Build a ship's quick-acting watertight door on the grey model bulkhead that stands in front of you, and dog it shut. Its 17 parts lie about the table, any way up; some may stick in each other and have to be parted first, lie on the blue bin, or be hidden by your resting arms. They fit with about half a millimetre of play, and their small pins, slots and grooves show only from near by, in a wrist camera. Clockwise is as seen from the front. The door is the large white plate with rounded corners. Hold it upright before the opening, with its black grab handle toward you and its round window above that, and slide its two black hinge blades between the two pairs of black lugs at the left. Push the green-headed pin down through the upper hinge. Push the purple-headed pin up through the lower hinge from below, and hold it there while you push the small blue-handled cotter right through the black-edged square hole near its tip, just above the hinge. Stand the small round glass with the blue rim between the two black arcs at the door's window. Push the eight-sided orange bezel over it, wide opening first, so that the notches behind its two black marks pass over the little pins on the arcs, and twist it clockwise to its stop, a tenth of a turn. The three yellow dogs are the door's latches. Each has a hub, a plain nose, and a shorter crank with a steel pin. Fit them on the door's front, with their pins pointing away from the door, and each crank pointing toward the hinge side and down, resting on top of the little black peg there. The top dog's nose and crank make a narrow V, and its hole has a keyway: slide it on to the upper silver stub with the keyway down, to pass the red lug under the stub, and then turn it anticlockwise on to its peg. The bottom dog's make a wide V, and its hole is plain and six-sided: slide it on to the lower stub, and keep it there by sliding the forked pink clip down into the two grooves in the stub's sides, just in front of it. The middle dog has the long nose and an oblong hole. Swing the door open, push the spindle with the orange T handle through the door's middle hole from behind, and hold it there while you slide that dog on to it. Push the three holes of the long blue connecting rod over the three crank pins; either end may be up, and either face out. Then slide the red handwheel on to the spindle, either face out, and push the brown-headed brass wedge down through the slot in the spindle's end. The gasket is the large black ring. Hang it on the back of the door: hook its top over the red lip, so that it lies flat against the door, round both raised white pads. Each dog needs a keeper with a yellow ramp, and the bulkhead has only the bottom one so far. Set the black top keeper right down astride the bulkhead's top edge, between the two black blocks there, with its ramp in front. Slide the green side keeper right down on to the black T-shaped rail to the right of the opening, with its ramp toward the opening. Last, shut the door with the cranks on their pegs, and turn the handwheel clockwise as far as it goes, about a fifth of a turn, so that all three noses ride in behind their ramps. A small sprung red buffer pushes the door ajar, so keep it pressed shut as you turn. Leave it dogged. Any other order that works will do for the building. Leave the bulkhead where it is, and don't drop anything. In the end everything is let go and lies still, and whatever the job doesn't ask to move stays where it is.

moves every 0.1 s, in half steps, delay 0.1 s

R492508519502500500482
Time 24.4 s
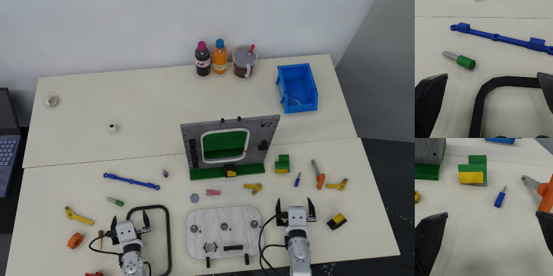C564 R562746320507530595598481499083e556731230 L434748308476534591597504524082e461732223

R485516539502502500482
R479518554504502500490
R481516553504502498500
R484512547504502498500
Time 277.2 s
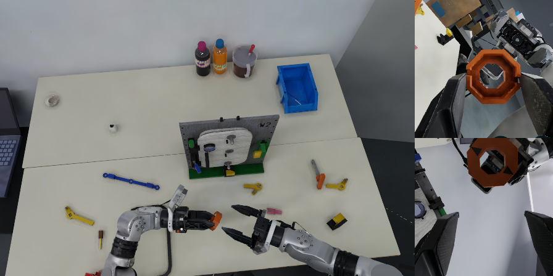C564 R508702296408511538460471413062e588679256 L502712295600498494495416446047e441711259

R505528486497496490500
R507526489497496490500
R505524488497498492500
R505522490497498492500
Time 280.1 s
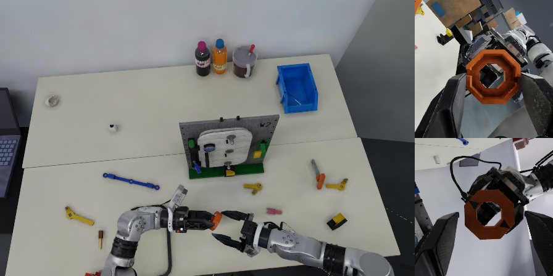C564 R502712294408523533462474411062e585685263 L502712295600498494495416446047e441711259

R499496506
R499496506
R499496506
R500496502
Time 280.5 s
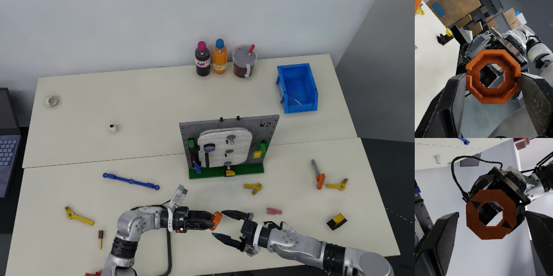C564 R502712295408523533462475411062e585685263 L502712295600498494495416446047e441711259

hold
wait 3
R494500503
R488500505
R490502505
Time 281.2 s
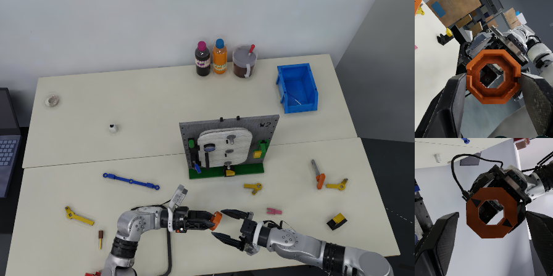C564 R501711295408522533462475411062e585685263 L502712295600498494495416446047e441711259

R496502504
hold
hold
hold
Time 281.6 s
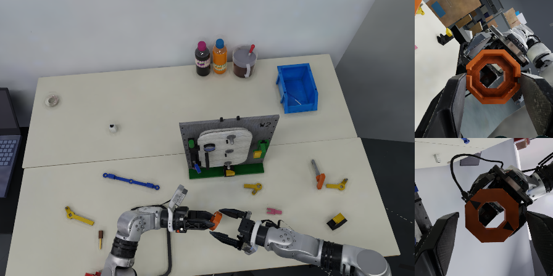C564 R500711296408523533462475411062e584686264 L502712295600498494495416446047e441711259

R500500500500500502473
R500500500500500502473
R500500500500500500484
R500500500500500500489
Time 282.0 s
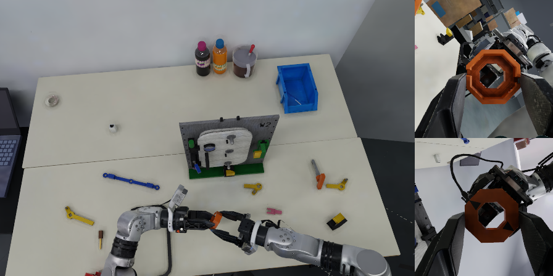C564 R500711296408523533462475411047e584686264 L502712295600498494495416446047e441711259

R500500500500500500489
R500500500500500500489
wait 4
L500500500500500500516
L500500500500500500516
L500502500500500500511
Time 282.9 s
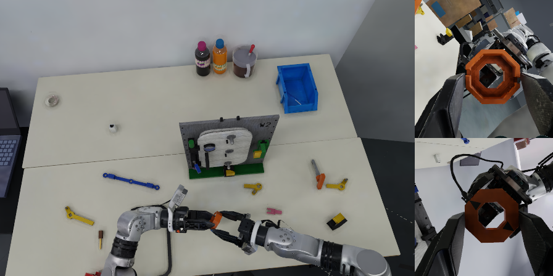C564 R500712296408523533462475411047e584686264 L502712295600497494495416446055e441711259

hold
L486502501
L474502502
L478504504
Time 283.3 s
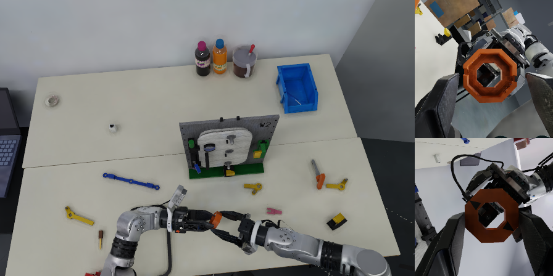C564 R500712296408523533462475411047e584686264 L501711295600497493494416446061e441711259

L478504504
L478504504
L476502504
L484502505
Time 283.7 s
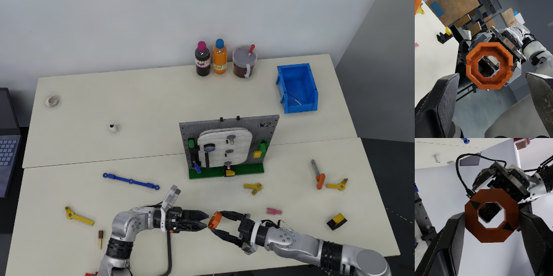C564 R500712296408523533462475411047e584686264 L497712295600497494494416446061e439710258

L486502505
L484502505
L480502504
L482500504
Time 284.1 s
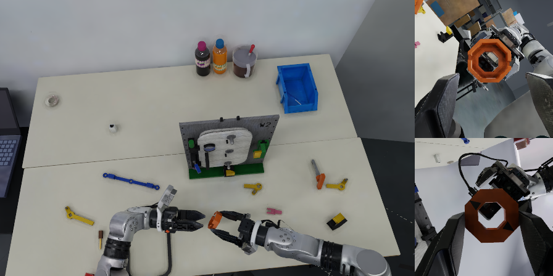C564 R500712296408523533462475411047e584686264 L494712295600496494493416447061e438709258

L484500505
L490500505
L493502505
L498502504
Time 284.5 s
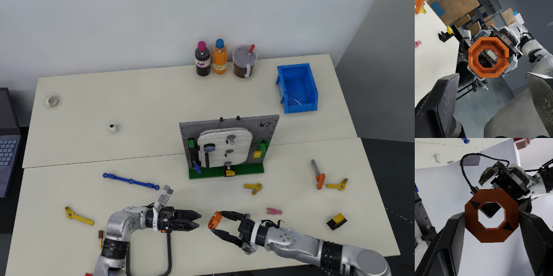C564 R500712296408523533462475411047e584686264 L492712295600496494494416447061e438708257

L498500504
hold
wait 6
R506500523490512505490
R512498547481524508490
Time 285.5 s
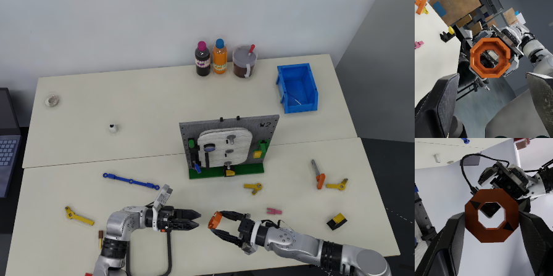C564 R500712296409523534461474411047e584687265 L492712296600497494495416446061e438707258

R510492563475534514490
R502486564475536516490
R496478564476534518490
R496476566476534518490
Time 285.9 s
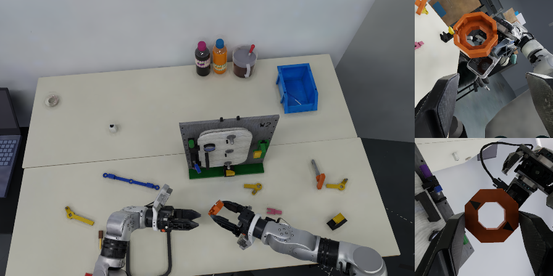C564 R501711305414521546449459424047e583688267 L492712296600497494495416446061e438707258

R498478568476536518490
R498478566476536518490
R500476566478536518490
R500474566478538518490
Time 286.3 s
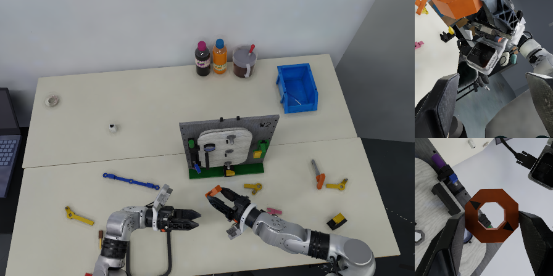C564 R499708316423521560440443443047e578691271 L492712296600497494495416446061e438707258

R498472566476536518490
R500472566476536518490
R504480547487526513490
R502482540489522511490
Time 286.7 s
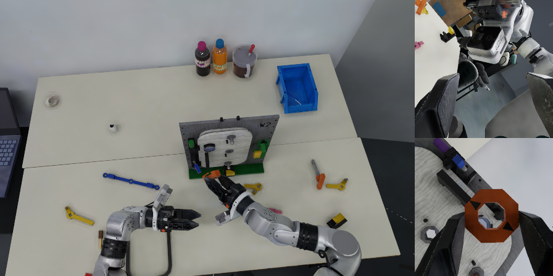C564 R498705325434524571438430465047e573694276 L492712296600497494495416446061e438707258

R502478542489522511490
R498476542489522513490
R503480530493516507490
R504482524495512506490
